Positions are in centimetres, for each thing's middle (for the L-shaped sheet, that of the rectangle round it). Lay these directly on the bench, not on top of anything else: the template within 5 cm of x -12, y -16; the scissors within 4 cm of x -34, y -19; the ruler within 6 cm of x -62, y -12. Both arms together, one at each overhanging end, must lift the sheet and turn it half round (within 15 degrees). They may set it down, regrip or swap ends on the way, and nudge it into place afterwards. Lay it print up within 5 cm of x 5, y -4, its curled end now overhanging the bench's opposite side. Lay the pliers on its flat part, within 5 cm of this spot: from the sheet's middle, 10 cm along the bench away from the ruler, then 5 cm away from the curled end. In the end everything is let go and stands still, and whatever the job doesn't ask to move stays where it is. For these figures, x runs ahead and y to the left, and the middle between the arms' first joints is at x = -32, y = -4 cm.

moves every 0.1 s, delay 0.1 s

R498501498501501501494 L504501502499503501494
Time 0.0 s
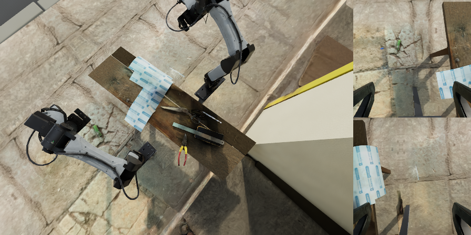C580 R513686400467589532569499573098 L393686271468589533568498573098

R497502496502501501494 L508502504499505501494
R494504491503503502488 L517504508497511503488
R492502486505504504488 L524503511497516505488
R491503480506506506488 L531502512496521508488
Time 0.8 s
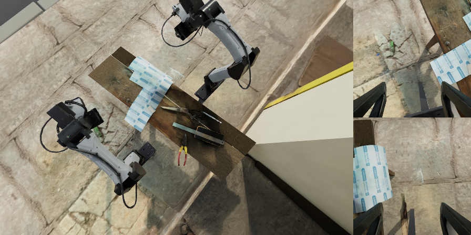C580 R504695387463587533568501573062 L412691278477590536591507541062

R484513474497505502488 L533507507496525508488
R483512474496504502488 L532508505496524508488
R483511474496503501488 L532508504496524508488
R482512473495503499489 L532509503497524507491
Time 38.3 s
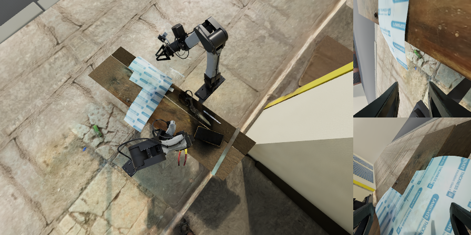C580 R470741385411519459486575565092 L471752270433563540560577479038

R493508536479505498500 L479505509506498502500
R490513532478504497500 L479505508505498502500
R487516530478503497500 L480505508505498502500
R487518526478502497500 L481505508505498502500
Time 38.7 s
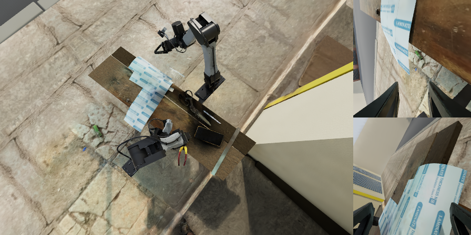C580 R466747394409515461490584554092 L467754272432562540561578484038

R485523521477501495500 L482505507504499503500
R482526517477500495500 L482504506504499503500
R480528513478499495500 L482504505503499504500
R480528506478498494500 L483504505503499504500
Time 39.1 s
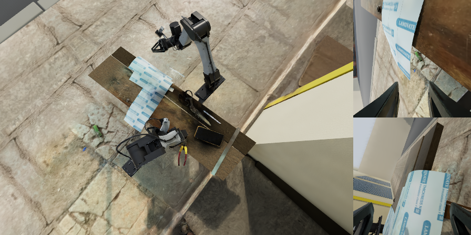C580 R461756402409510461494592538092 L463756274431560541562578490038

R480525498480497494500 L485504504503500504500
R481521495483497495500 L485504503502500504500
R484517496486497495500 L486503501501500504500
R488513499488498496500 L487502501501500504500
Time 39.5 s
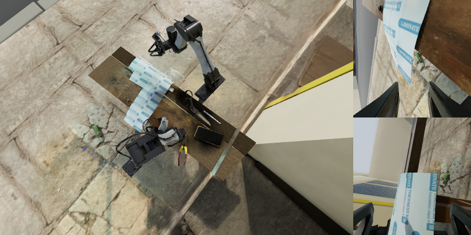C580 R456765401410509457498597523092 L462757275431560541563577493038

R489509499492498497500 L488502501501501504500
R491508498493499498500 L488502501501501504500
R491507497494499499500 L488502500500500504500
R492508497494499498500 L489502500500500504500
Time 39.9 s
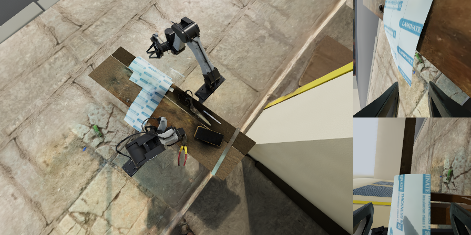C580 R453768400411507455500599516092 L461758275431559541563578494038

R492509498494499497500 L489502500500500504500
R492507499496499498500 L489502500500500504500
R492507499497499499500 L488502500501500504500
R494505500497500499500 L489502499500501504500
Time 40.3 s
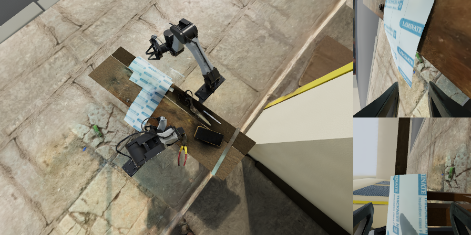C580 R452770399411507454501599513092 L460758276431559541563578495038

R496503500 L490501499500501504500
R496501502 L491501499500501504500
R496500502 L491500499500501504500
R496501502 L491501499500501504500
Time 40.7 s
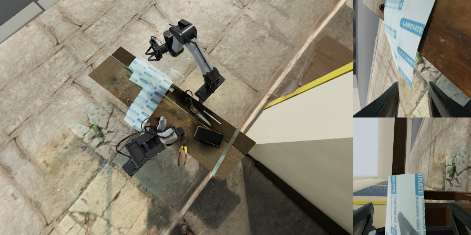C580 R452771398412507454502599511092 L459758276430558542562579494038

R496501502 L493500499500500503500
R497501501 L496500500
L498500500
hold
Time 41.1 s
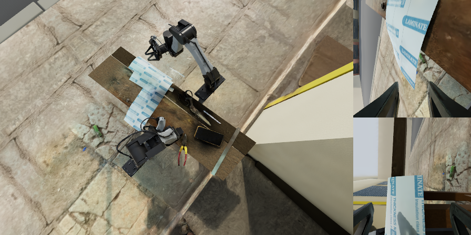C580 R451771399411507454502599511092 L458758276429557542560580494038

hold
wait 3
R499499500500497501500 L496502499
R499499500499495501500 L493503499
R499499498498492502500 L489504498
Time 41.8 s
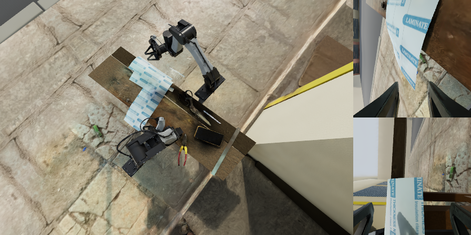C580 R450771400412506453500599512092 L456760275428556541560580495038

R500500495496490502500 L488504499500502500500
R500500493495489502500 L487504500
R498499491494489502500 L488503502
R492499486494491500500 L489503506
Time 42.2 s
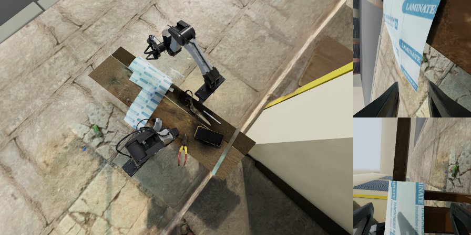C580 R448770399416501446493599513092 L451763274429557541560580495038

R487501482492493496500 L490504508
R490500485494496496500 L494501506500503501500
R490497489497498498500 L495499506500504501500
R491496493 L496500507500503500500
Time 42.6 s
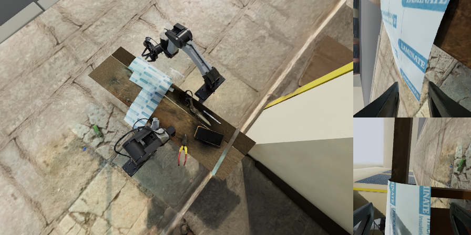C580 R445770394419500442495600507092 L448764275428556541559580494038

R490494495 L496500507
R491494496 L498499506
R492493498 L499499505
R492491500 L500499505
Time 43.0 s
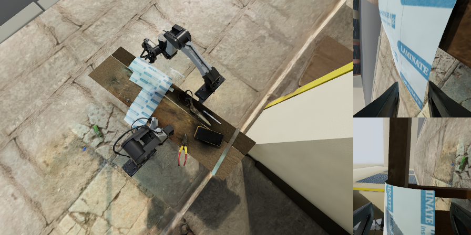C580 R442770391419500441496600506092 L446765277429556541559580493038

R492490500 L499499505501502500500
R491489499 L499499505
R492488500 L499498503
R494488502 L500498503
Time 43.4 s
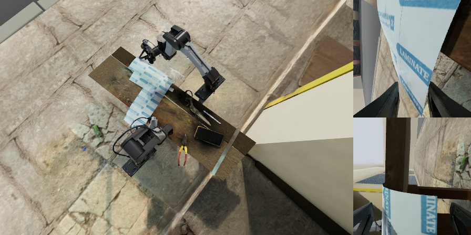C580 R441771390419501441497600506092 L445766277429556542559580492038

R496488504 L502498503
R497488505 L502497503
R497488504 L502497503
R497487504501500501494 L502497503502501499494
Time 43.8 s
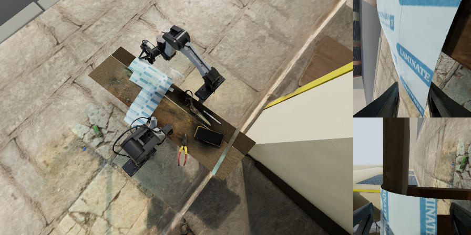C580 R440771390419501442498600505091 L445766277429556542558581492036

R497486504502500501494 L502497502502501498494
R498487503502500502488 L502497502501501499488
R499491502503500503488 L501497501500500499488
R501496500502500502488 L501498500500500500488
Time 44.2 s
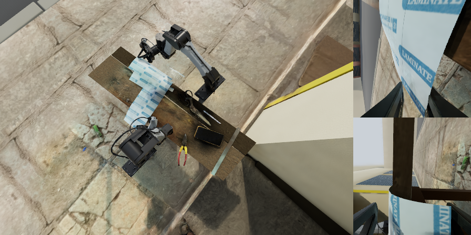C580 R439768391419501442497600505077 L445765278430556543559580492022

R501497500501500501488 L502498501501500499488
R501497500501500501488 L501498501500500499490
R501497500501500501488 L501499501500500499492
R501498500501500501488 L502500500500500499493
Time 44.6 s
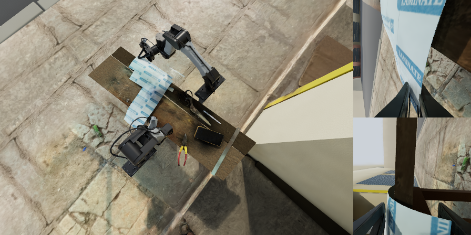C580 R439767391419501442496600506059 L445764279429555545559581494011

R502501499500500500488 L502502499499500499494
R503503498500500500489 L503503498498500498494
R502503498501500500490 L503504498497500498495
R502504498501500500494 L503504498497500498504
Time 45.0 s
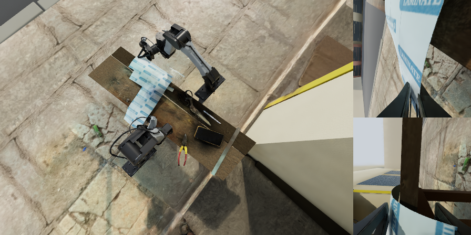C580 R439766391418500442497600505056 L445764279429554545559581496010

R502504498502499501494 L503504498497500499500
R502504498502499501494 L502503498497500499500
R502504498502500501504 L502503498497500499500
R502504498 L502503498497500499500
R502504499 L502503498497500499500
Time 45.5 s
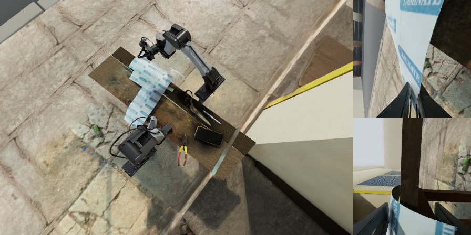C580 R439766391418500442497600505055 L445764279429554545559581496010

R501504499 L503504499497500498500
R502497501 L503497501498500500500
R503491503 L503490503499500502500
R506479508502501501500 L502480510501500503500
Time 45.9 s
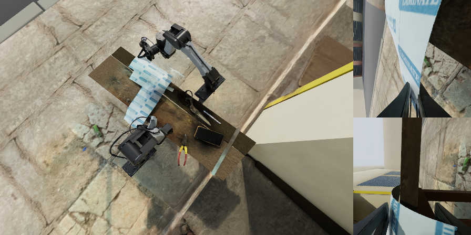C580 R439766391418501443499600504055 L445763279428554543557582494010

R506468513503502502500 L500471517504501505500
R507455522504503504500 L495461528507503507500
R506443530505505505500 L487453535509505511500
R508437535505506505500 L479448541510507514500
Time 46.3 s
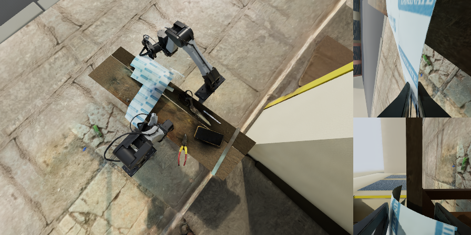C580 R443761396415503447502600502055 L445756283428555543558581493009

R510437538505507505500 L475446543509509517500
R512441536504508504500 L469445542507511521500
R511446532503509503500 L464446537505511524500
R511450527503509503500 L461449534502510525504
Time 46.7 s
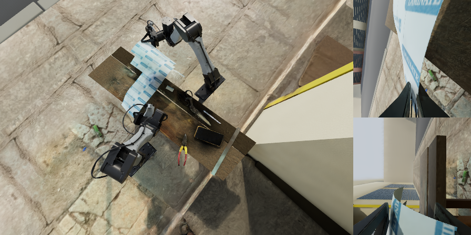C580 R449745412409502459501600504055 L439743299432546557556583499006

R510452524504509502500 L461454532500508523500
R509457520505508502500 L464462529498508519504
R508459516507507503500 L468471526498508516500
R507464513507506503500 L475478521498507512504
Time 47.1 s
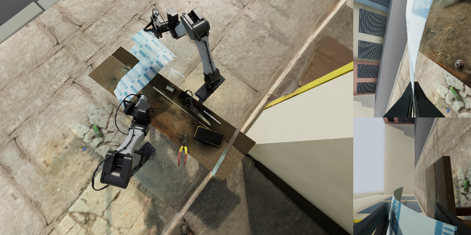C580 R453735422404503471503600503055 L428731312433533566543590499003

R507467513507507503500 L477481523499507510500
R508468515507508502500 L475481526500507509500
R508467515507509502500 L476480527501506509500
R509464515507510501500 L476477530502507509500
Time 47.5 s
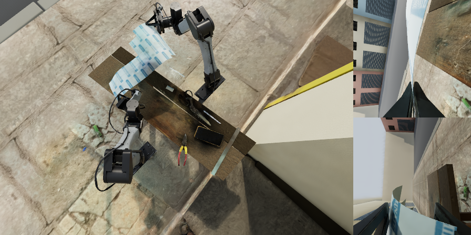C580 R458728427402504480503600505055 L421727321440529574540591497003

R510464515506511501500 L474476532503507509500
R508468513506511501500 L475477530503506509500
R509469512505512500500 L474476531504507509500
R509470511504513499500 L472476533505507508500
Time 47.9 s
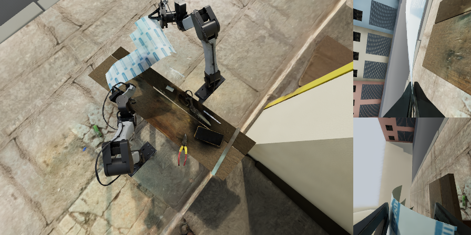C580 R462721431401506489505600508055 L415724329446526580539592496003

R508471510504512499500 L474475531506506508500
R509471509504513499500 L473474533507506508500
R510473507503514498500 L471474534508506508500
R509476506502514498500 L472475532508506508500
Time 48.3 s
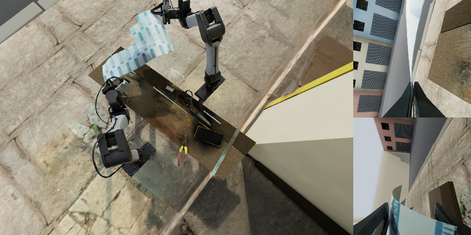C580 R467714434400508502508599512055 L407723339456523587540592496003

R510475504502515498500 L472473534507507507500
R511477502501516497500 L471473536507508505500
R510480502500515497500 L474474533507507505500
R510479499500516497500 L475475534507508504500
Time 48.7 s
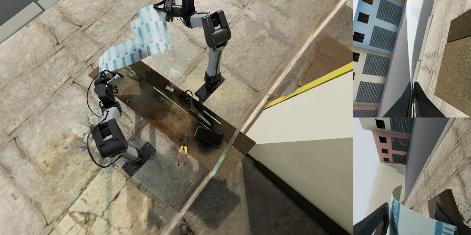C580 R472707435402511516513598514055 L399721350468520593542591494004

R512481497499518496500 L474477537506510503500
R509485497499516496500 L478479531506508503500
R509483493499517496500 L478480532506509503500
R510486490498519495500 L476484535505510501500
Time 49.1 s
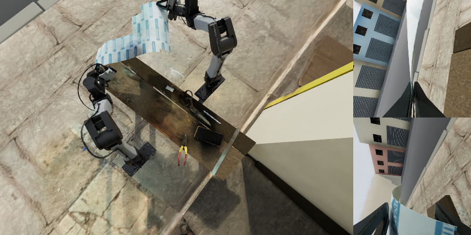C580 R476701433406515530519597513055 L393720359483520596545589490004

R507490493498515496500 L481484528506507502500
R507488489499516496500 L484485527506507501500
R509491485497518494500 L483488530505509499500
R512491478496522493500 L483493535505512497500
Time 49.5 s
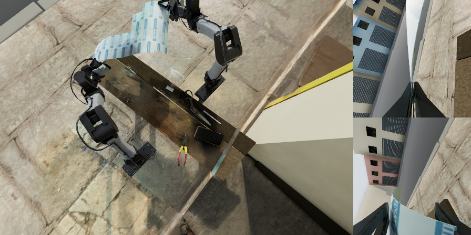C580 R480697429412520544527596511055 L388722368498520598548586483004

R512489475497523493500 L484493535505513497500
R512493472496523492500 L488495532504514496500
R512496471494523492500 L492498530504514496500
R511499468493523492500 L495501526503514495500
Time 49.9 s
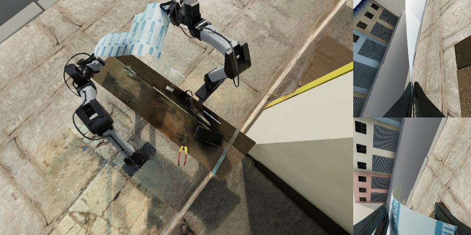C580 R484690418425527561538592506055 L384726377519519596552581474003

R510501466493524492500 L498505523502514494500
R508501465493523492500 L501505519502513494500
R507500466493522493500 L503503516502512495500
R506502478494518496500 L502496513503508497500
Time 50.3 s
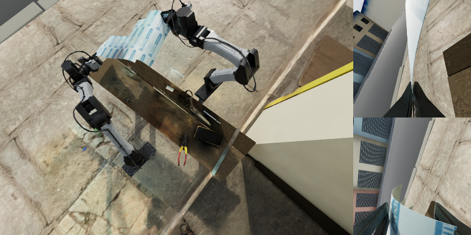C580 R486689404442537573548587495055 L385735382538519590555574461003

R505503481494517497500 L502494510503507498500
R505505482493516497500 L503494508503506498500
R504506482493515498500 L503495507503505499500
R504507486494514499500 L501496506502504499500
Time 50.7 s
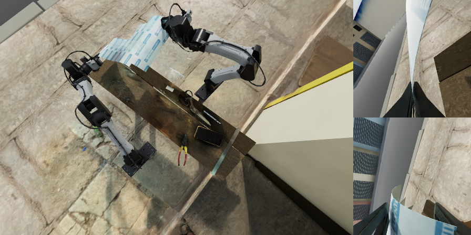C580 R487687395450541577552585488055 L387738383548518586555570455003

R503508492495513499500 L500494506
R502507494496512500500 L499493506503501501500
R502507496496511500500 L498491506503501502500
R502507496496511500500 L498491506503501502500
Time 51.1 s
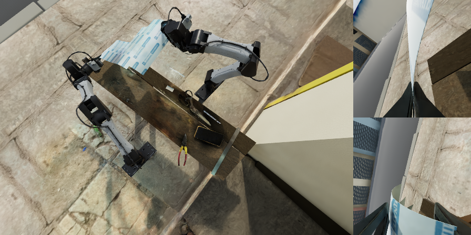C580 R488687391456544578554583484055 L389741382552518583556567451003

R502507496496511500500 L498491505503501502500
R502508496496511500500 L498491505503501502500
R502508496496511501500 L498491505503500502500
R502508499497510501500 L497489506504500503500
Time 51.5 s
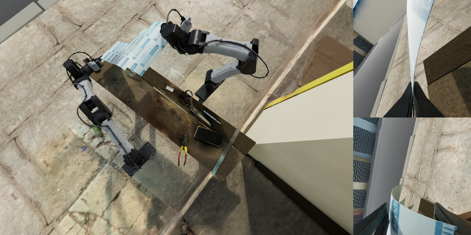C580 R488687388459546579555581480055 L390743382556518581556565448003

R502508502497509502500 L496487506504499503500
R502508504497508502500 L496486506504498504500
R502507504497508502500 L496485506504498504500
R502507504497507502500 L496485506504498504500
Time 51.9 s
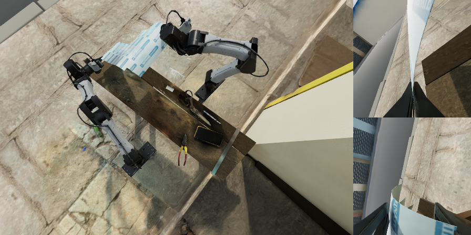C580 R488687387460547579555581480055 L390743382556518581556564447003

R501507504497507502500 L496485506504498504500
R501507503498507502500 L496486506504498504500
R501507503498506502500 L496486506504498504500
R501506502498504502500 L497487505504499504500
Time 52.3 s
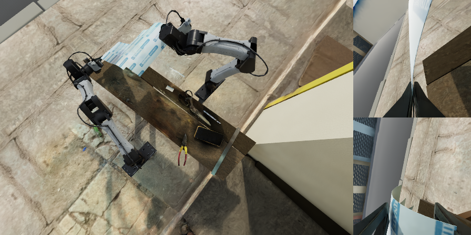C580 R488688388463547580553581477055 L389743383555518582556564448003

R500505501498502501500 L498489504504500503500
R500505500 L499492502503500503500
R499505499 L501496501
R499505499 L501497500
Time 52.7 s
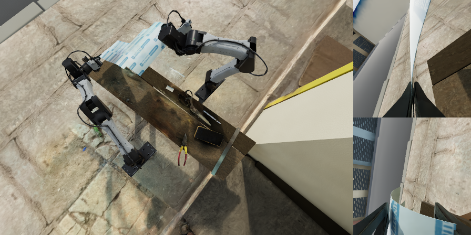C580 R489688388464546581551582475055 L388741383554517582555566450003

R499504499 L501497500
R499504499 L502498500
R499504499 L501498500
R499503499 L501498500
R499503499 L501498500
R499503499 L502498500
R499503499 L501498500
R499503499 L501498500
R499503499 L501498500
R499502499 L501498500
R499502499 L501498500
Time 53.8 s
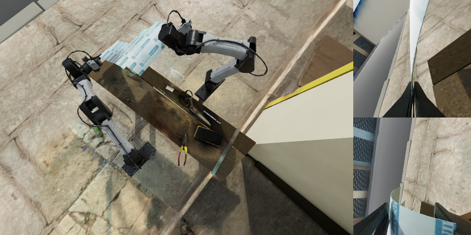C580 R489688388465547581551582475055 L388741383554517583555567450004

R499502499 L501498500
R499502499 L501498500
R499502499 L501498500
R499502499500499499538 L501498500
R499502499500499499538 L501498500
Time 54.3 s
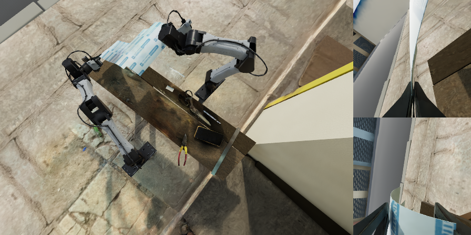C580 R489692388467551579557578474073 L388739384554516583551572453003

R497489500501501506519 L501504499496499495500
R500469503504504515500 L502511496491499490500
R500467503504505516500 L502512496491499489500
R501471503504505513500 L502512496491499490500
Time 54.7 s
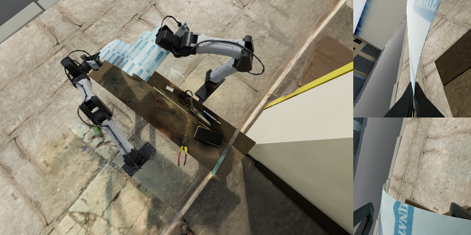C580 R488696387467554577562575475092 L388737384554515583548575455002

R506474498503503510500 L501511497493499492500
R510479492502501507500 L500510497494498494500
R514480483502497506500 L498508498496498495500
R516480478501495504500 L494506499497497497500
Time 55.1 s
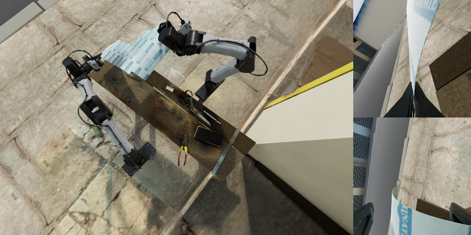C580 R490688385462549578553581476092 L391739384557515581552570450002

R515478477502494504494 L491503501498496499500
R512476479502494504494 L491503501499496500500
R502468486505494504488 L493503502499497501500
R492460493507494504488 L494503502499497501500
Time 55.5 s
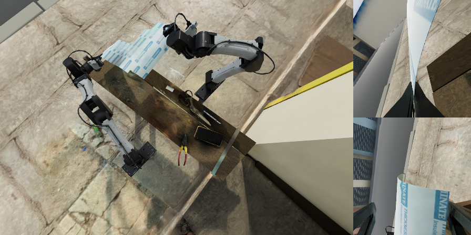C580 R493678378451544576548586481079 L391739384557515581554567449003

R479452503511493500488 L495503502500497502500
R469447509514491496488 L495502502501498504500
R465458516515489490488 L495502502503498506500
R466471520514488486488 L496501502504499507500
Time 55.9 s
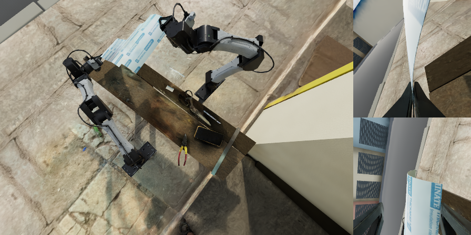C580 R485663380446535576546588492064 L391740383557516581558562447004

R467479520513487484488 L496500502505499508500
R465486522512485484488 L499499502506501508500
R464491525511484484490 L500499502506501508504
R467494524510484485494 L504498502506503508500
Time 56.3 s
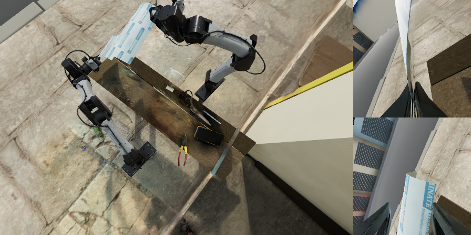C580 R475660389444535575558581505047 L387740383552518584561561449006

R468499524509483485500 L508498501506505507500
R466505525509482485500 L511496500506506506504
R466509525508481485500 L513497498506508504500
R466515526507480484500 L515496497505509502500
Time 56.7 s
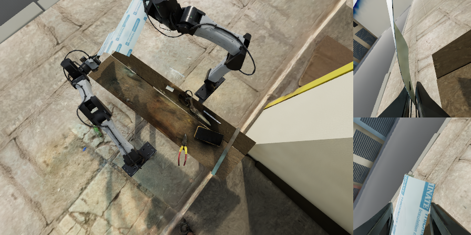C580 R469659400442536574567573517045 L384741384547520586559566453009

R466519527506479485500 L516496497504509500504
R467520529505479486500 L516496497503509498500
R470527529505478484500 L517496496503509498500
R472536530505477482500 L517495496503510497504
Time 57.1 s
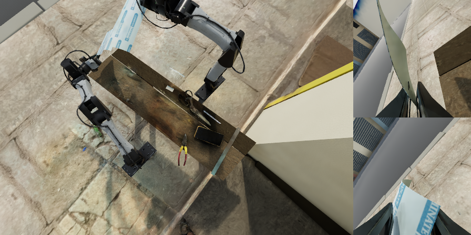C580 R463660411437536568568567528045 L383741385545521587557568454012

R473543532506477480500 L518495495503510496500
R477543521505480481500 L518495495503511496500
R478552521505479479500 L517495494502510496504
R480559525506477477500 L517494494502510496500
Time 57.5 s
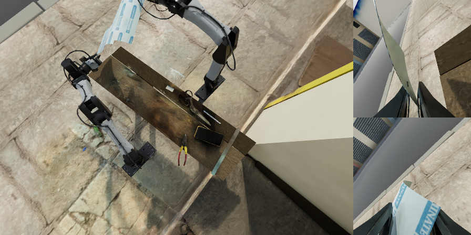C580 R460661421431535563566565537046 L384742385546520586557568454014

R479565531507475476500 L515491495502509497500
R480565522506478476500 L513492495502508497504
R482572521507476475500 L512491494502508497500
R485577525509475474500 L511490495503508498500
